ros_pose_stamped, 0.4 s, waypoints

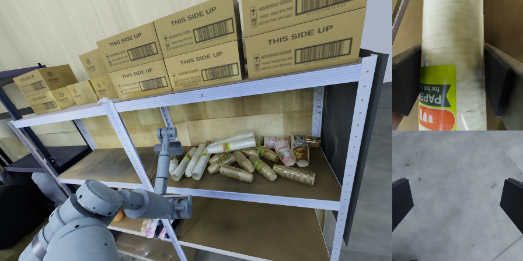R 564 -420 -286, 57 -2 -82, 0 -100 3, 88. L 474 934 29, 24 44 -86, 79 -61 -9, 46. Base. Head 54 32. Camera 145 33 613, 47 78 -41, 77 -59 -24
right_pose: {position: {x: 0.5637, y: -0.4201, z: -0.2855}, orientation: {x: 0.954, y: 0.004, z: 0.301, w: 0.013}}
right_gripper: {position: 0.0880}
left_pose: {position: {x: 0.4736, y: 0.9340, z: 0.0287}, orientation: {x: -0.870, y: -0.417, z: -0.213, w: 0.152}}
left_gripper: {position: 0.0460}
base: {forward: 0.0000, left: 0.0000, turn_left: 0.000}
head: {pan: 0.949, tilt: 0.559}

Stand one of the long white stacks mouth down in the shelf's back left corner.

right_pose: {position: {x: 0.5637, y: -0.4200, z: -0.2856}, orientation: {x: 0.953, y: 0.004, z: 0.302, w: 0.013}}
right_gripper: {position: 0.0868}
left_pose: {position: {x: 0.4792, y: 0.9391, z: 0.0537}, orientation: {x: -0.911, y: -0.308, z: -0.182, w: 0.205}}
left_gripper: {position: 0.0433}
base: {forward: 0.0000, left: 0.0001, turn_left: 0.000}
